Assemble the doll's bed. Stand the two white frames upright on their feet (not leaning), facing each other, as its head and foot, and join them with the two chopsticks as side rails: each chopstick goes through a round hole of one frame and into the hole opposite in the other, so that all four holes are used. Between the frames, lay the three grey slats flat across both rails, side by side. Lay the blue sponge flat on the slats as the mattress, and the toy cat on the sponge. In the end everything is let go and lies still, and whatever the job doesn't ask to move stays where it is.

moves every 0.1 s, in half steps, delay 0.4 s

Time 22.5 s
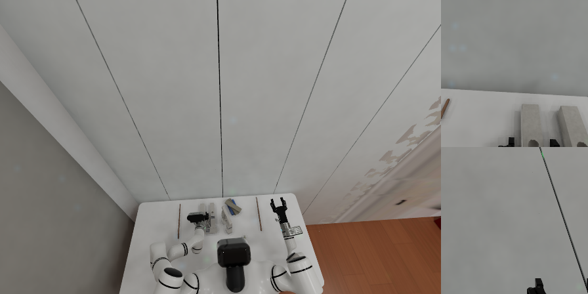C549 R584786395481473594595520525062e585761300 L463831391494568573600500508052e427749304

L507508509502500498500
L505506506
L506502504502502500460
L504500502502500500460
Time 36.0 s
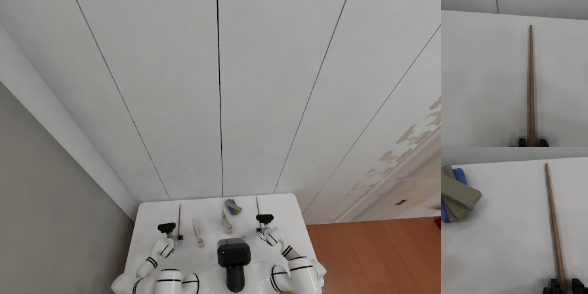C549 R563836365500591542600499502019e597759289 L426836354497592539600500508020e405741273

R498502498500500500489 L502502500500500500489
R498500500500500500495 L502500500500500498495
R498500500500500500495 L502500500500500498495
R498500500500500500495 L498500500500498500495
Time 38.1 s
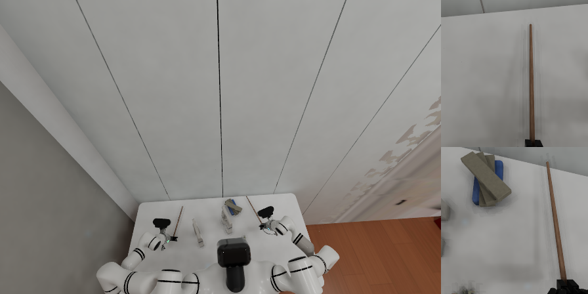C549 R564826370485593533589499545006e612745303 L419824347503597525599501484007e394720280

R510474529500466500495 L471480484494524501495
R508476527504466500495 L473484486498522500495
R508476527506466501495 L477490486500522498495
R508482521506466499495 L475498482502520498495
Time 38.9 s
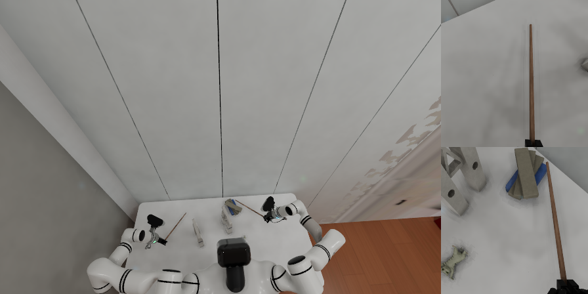C549 R568819380472593522553495585006e616732315 L409817341510598517587500450007e391709279

R503496514512468501495 L485508483506520495495
R505496512512468501495 L487508485506522495495
R501498512512468501495 L485510485506520495495
R503498512512468501495 L487508485507520493495
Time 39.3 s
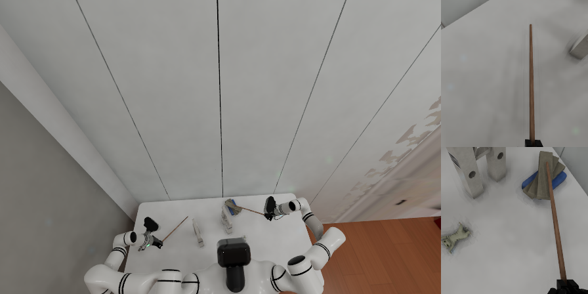C549 R569818382467592521528488595006e616731316 L405817338515597519577501436007e392711274

R501496512512468501495 L487508485507522493495
R503496514512468501495 L487506485506522495495
R501494514512466503495 L489506487506522495495
R499494512512468503495 L491504491506522495495
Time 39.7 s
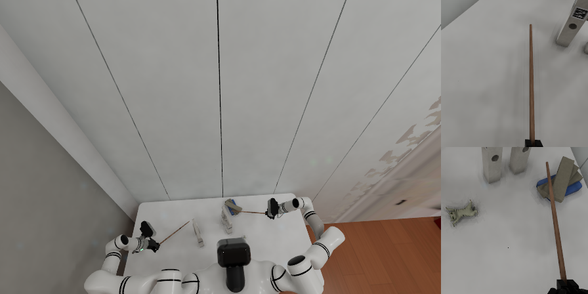C549 R571818384462590520503479598006e615731318 L401818336522595522564503423007e392715272

R495494510512468503495 L495504494506522495495
R490494505510472501495 L504504500506518495495
R484494505508478501495 L512502505504512494495
R484494503504486502495 L511500507502506496495
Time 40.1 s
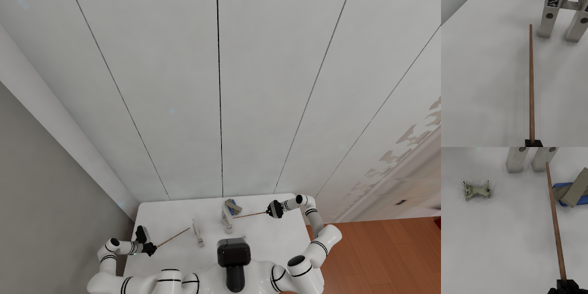C549 R572817387457589518478470593006e612731320 L397820332529593522550505414007e393719273

R488496499502494502495 L509500507
R484496499 L509500507
R486498497502496502495 L510500505500502500495
R496502498 L504500502
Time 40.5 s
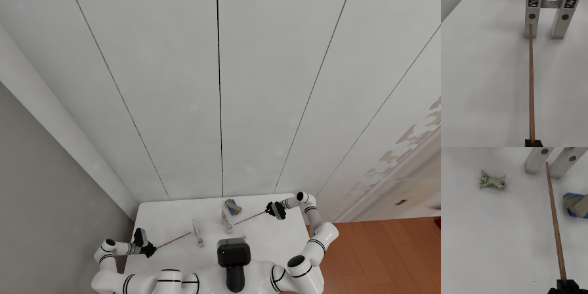C549 R571817387454588516463466586006e610731323 L398820332534592522542506409007e394722275

hold
hold
hold
hold
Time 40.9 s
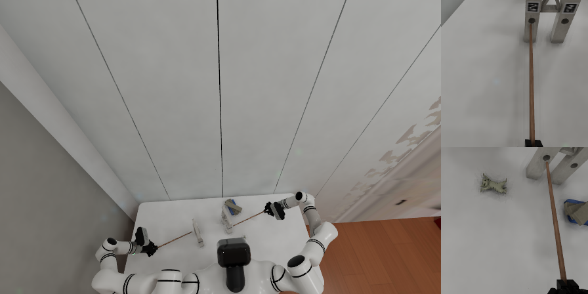C549 R568816387453587515461464585006e610731323 L400820333534591522541507409007e394722276

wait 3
R496500500 L504502500
R494500499 L506502501
R488502497 L512502503
R484506497500500502495 L516502503
R481508492 L519500508
R479508492498500502495 L519500508
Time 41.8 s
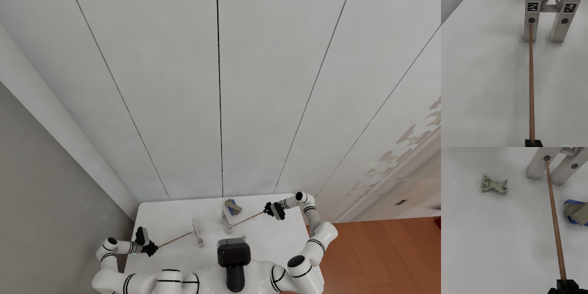C549 R567816387453587515462464585006e610732323 L400820333534591522541506409007e394722276

R477508492498498502495 L521500510
R475510492498498502495 L523500510
R469510491500498504495 L527500512
R463508489 L529500512
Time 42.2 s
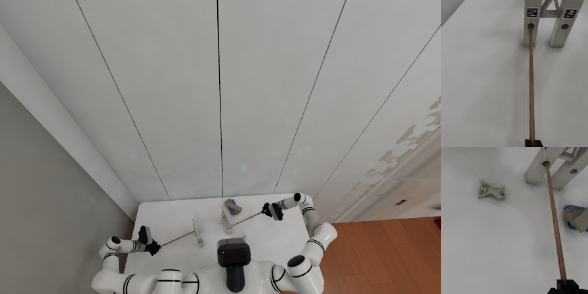C549 R563817386451586515462464585006e609733322 L405820335534591522541506409007e394722275

R463508485498500502495 L533500515
R463508485498498502495 L535500517
R463506485 L535500517
R463504483 L537498519
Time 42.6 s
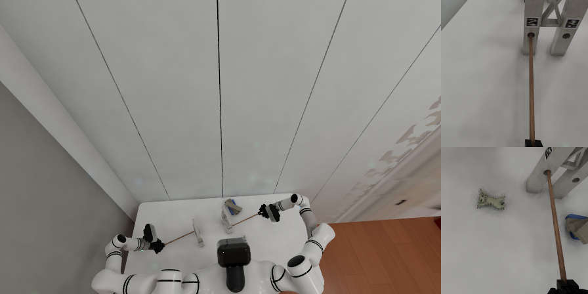C549 R557819384449585513462464585006e608735322 L411820337534591522541506409007e394722275

R463504483 L539498519
R465504483 L538498521
R463502483 L539500519
R463502483 L539500519
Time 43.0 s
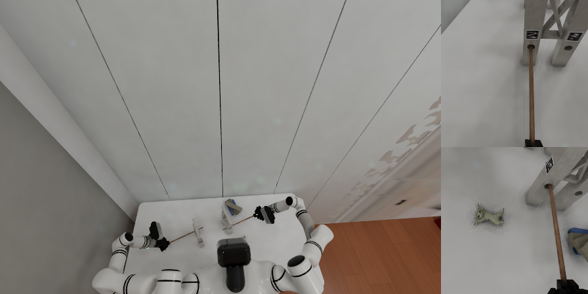C549 R549819380448584512462464586006e607737321 L418820340534592521542506409007e395722276

R463502483 L539500519
R463502485 L538498521
R463502485 L539498519
R463500485 L541498519
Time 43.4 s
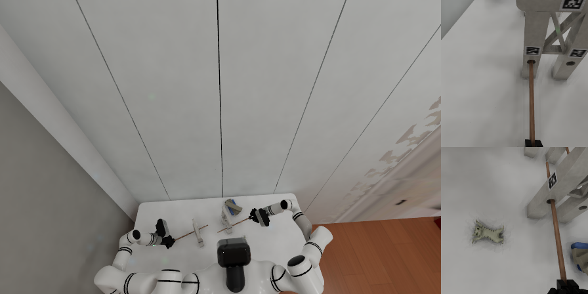C549 R541820377448584512462465586006e606739320 L426821344534592521542506409007e395723278

R461500483 L541498519
R465502485 L537498519
R477502490 L523498514
R480500494 L519498512
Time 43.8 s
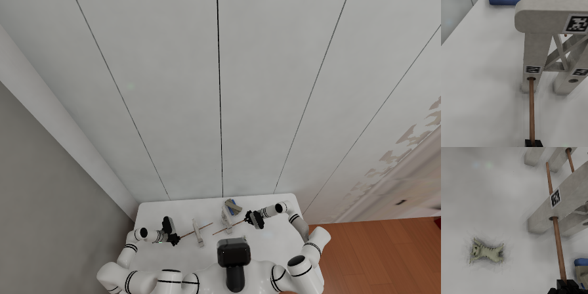C549 R533820373448584512463465586006e605741319 L433821347534592521542506409007e396724281

R480500494 L521498510
R478498494 L523498510
R484498495 L517500509
R488498497e492510495 L509500507
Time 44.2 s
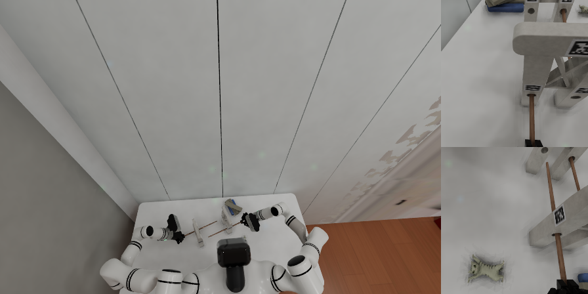C549 R528820371448585512463465586006e603742319 L439821350534592521542506409007e396725284

R490500497e492510495 L512498505
R488502495 L514498505
R488502495 L515498507
R488500495 L511498507
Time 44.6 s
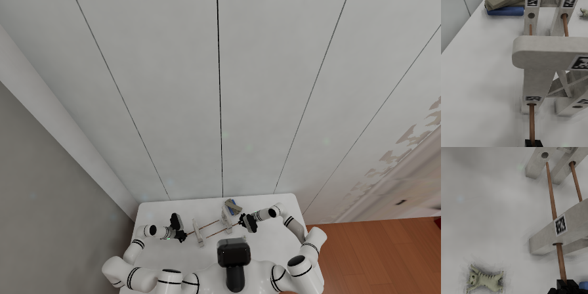C549 R525820370448584512462464585006e602743319 L442821351534592522541506409007e397726286

R492498497 L508498505
R496500502 L504498502
R500500502
hold
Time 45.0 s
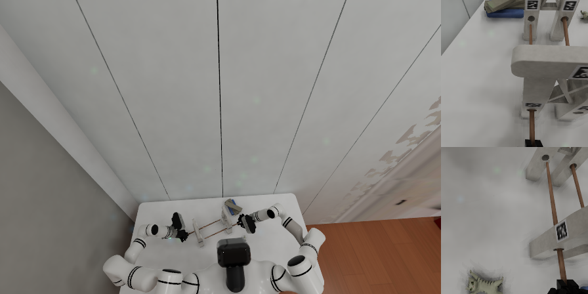C549 R523820368448585512462465586006e601744319 L444821352534592522541506409007e397726287

hold
hold
R498500500 L502500502502502500495
R496500500 L506500502
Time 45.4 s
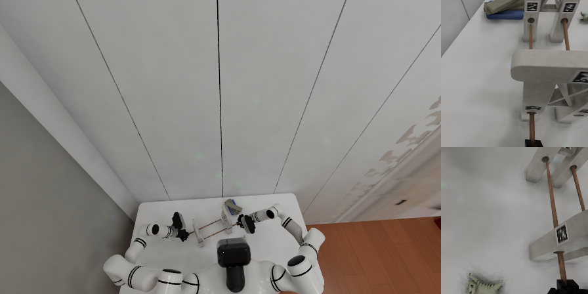C549 R523820368448584512462465586006e601744319 L444820353534592522541506409007e398726287

R490500497 L512500505
R485500493 L515500507
R479500490 L519498510
R481500490 L519498510
R483500493 L517500507
R484500495 L513500507
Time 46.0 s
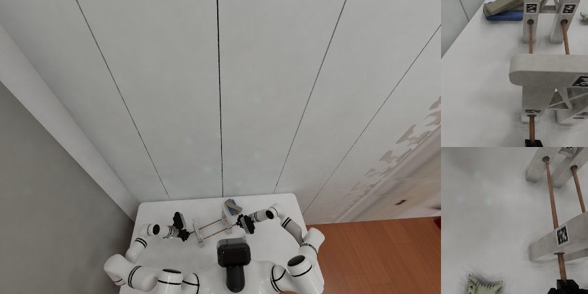C549 R521820368448585512462464585006e600745319 L446820353534591522541507409007e398726288

R484500495 L514500505
R485500493 L513500507
R488502495 L512502505
R488502495 L510502505
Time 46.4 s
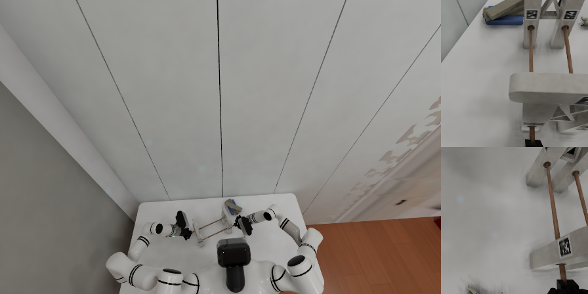C549 R518820366448585512462465585006e599745319 L449820355534591522541507409007e399727290

R494502498 L506502502
hold
hold
hold
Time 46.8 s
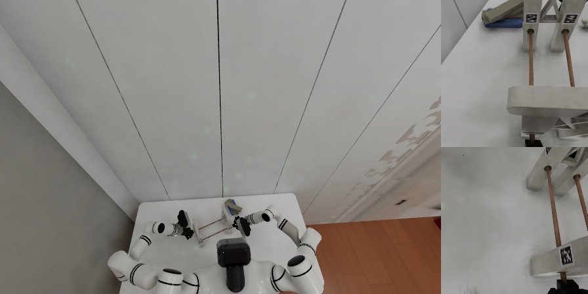C549 R516820365448585512462464585006e598746319 L452821356534591522541507409007e399727291

R498500500500500500514 L500500502502500500514
R498500500500500500513 L500500502500500500513
R498500500500500500509 L500500498500500500509
hold
